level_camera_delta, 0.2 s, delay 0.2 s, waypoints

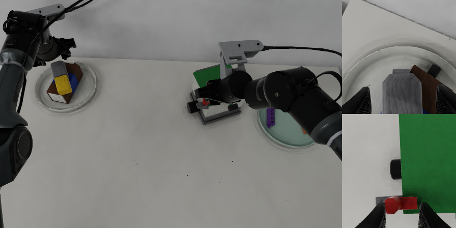R 103 538 365, -28 88 39, 95 18 27, 30. L -331 580 522, -18 89 42, 92 1 39, 55. Camera 688, 0 86 51, 100 0 0

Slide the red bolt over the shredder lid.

R500460479502498500499 L499500499501499500501
